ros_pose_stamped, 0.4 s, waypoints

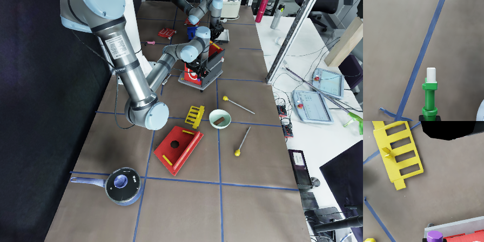R 463 -200 177, 5 4 -100, -82 57 -2, 19. L 562 354 73, 1 -1 -100, -94 -34 -1, 15. Camera 404 -1125 1024, -3 57 -82, 100 7 1
right_pose: {position: {x: 0.4628, y: -0.1996, z: 0.1766}, orientation: {x: -0.464, y: 0.885, z: 0.007, w: 0.030}}
right_gripper: {position: 0.0191}
left_pose: {position: {x: 0.5620, y: 0.3540, z: 0.0731}, orientation: {x: 0.818, y: -0.575, z: 0.005, w: 0.000}}
left_gripper: {position: 0.0146}

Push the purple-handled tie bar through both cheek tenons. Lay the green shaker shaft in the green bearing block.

right_pose: {position: {x: 0.4663, y: -0.1939, z: 0.1766}, orientation: {x: -0.465, y: 0.885, z: 0.007, w: 0.030}}
right_gripper: {position: 0.0002}
left_pose: {position: {x: 0.5620, y: 0.3538, z: 0.0730}, orientation: {x: 0.818, y: -0.575, z: 0.006, w: 0.000}}
left_gripper: {position: 0.0001}
